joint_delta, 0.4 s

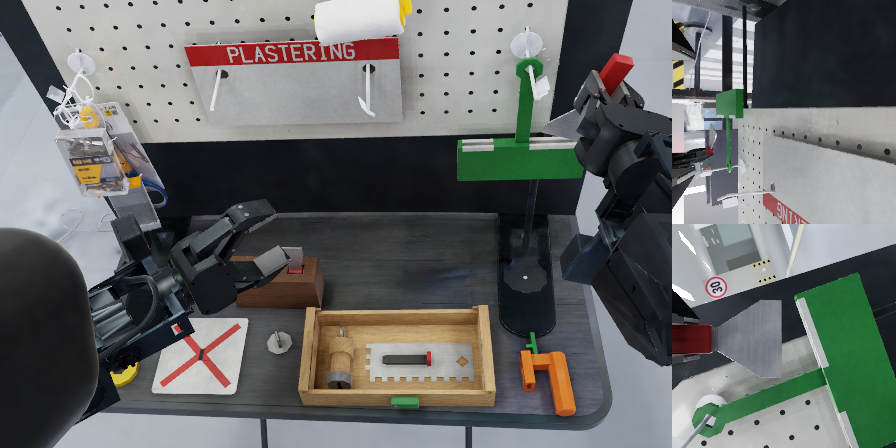R joints -106 -65 150 -106 64 48 14, 595 -378 385, 99 6 -14, -1 94 34, 21. L joints -15 28 -39 -92 119 18 -3, 502 -19 271, 61 -79 0, 0 0 100, 79. Camera 9 -202 883, 63 14 -76, 8 -99 -12

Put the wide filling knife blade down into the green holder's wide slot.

R521527482532470498481485 L500500500500500500500501
